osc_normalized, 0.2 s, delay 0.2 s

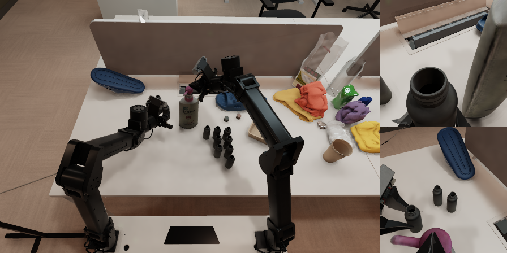R 513 3 277, 36 82 -44, 91 -40 0, 0. L 494 117 127, 78 -49 -39, -53 -85 1, 30. Camera -85 21 863, 57 -2 -82, 0 -100 2

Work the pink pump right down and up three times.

[0.000, 0.000, 0.000, 0.000, 0.000, 0.000, 1.00, -0.087, -0.089, 0.046, 0.008, 0.027, -0.012, 1.00]
